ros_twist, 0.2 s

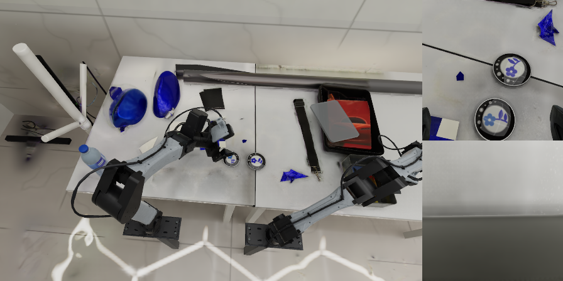R 234 -648 39, 0 -2 -100, -100 -1 0, 87. L 300 -32 155, 28 -77 -57, -94 -34 0, 93. Camera -137 0 931, 50 3 -87, 8 -100 0

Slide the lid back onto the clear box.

right_twist: {linear: {x: 0.000, y: 0.001, z: -0.002}, angular: {x: 0.01, y: 0.01, z: 0.00}}
right_gripper: {position: 0.088}
left_twist: {linear: {x: 0.000, y: 0.000, z: 0.000}, angular: {x: 0.00, y: 0.00, z: 0.00}}
left_gripper: {position: 0.093}
